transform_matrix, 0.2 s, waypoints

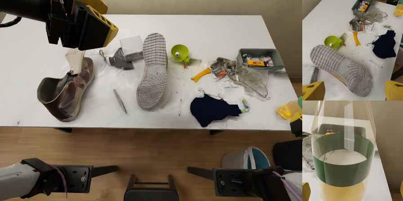R 208 -516 93, 99 8 -13, 10 -99 9, 87. L 288 88 363, 34 -74 -59, -90 -43 1, 59. Camera 57 2 542, 39 1 -92, 2 -100 -1
right matrix: 0.119 0.097 0.988 0.208 0.102 -0.991 0.085 -0.516 0.988 0.090 -0.127 0.093; gripper: 0.087
left matrix: 0.258 -0.904 0.341 0.288 -0.526 -0.427 -0.736 0.088 0.811 0.010 -0.585 0.363; gripper: 0.059

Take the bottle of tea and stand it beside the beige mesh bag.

right matrix: 0.231 0.050 0.972 0.186 -0.026 -0.998 0.058 -0.499 0.973 -0.039 -0.229 0.131; gripper: 0.088
left matrix: 0.259 -0.904 0.339 0.288 -0.527 -0.427 -0.735 0.088 0.810 0.012 -0.587 0.363; gripper: 0.060
